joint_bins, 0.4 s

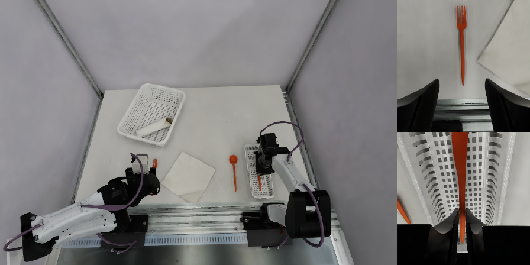R joints 0 73 40 -44 1 5, 204 -303 51, 24 -2 -97, -7 -100 0, 7. L joints -63 46 39 -58 -40 -53, 152 200 132, 71 0 -70, -1 -100 -1, 60. Camera -120 -27 983, 51 0 -86, -2 -100 -2

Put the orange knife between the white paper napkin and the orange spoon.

201 143 148 120 143 192 0 128 128 128 128 128 128 180
